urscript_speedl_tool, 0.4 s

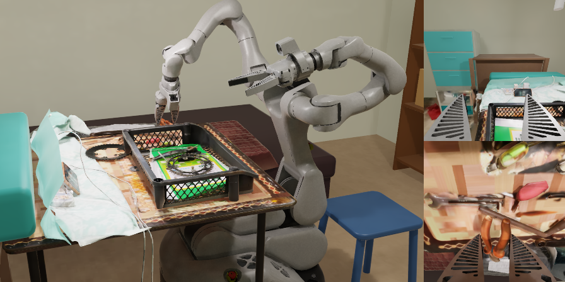R -200 662 2045, -15 91 39, -95 -2 -31, 58. L 83 359 1451, -91 25 -34, -35 1 94, 119. Camera 720, 0 34 94, 100 0 0

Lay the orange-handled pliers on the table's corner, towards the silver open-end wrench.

speedl(in_tool([-0.034, -0.197, 0.007, 0.51, -0.17, 0.49]), a=5) # right
rq_move(218) # right
speedl(in_tool([0.000, 0.000, 0.000, 0.00, 0.00, 0.00]), a=5) # left
rq_move(2) # left
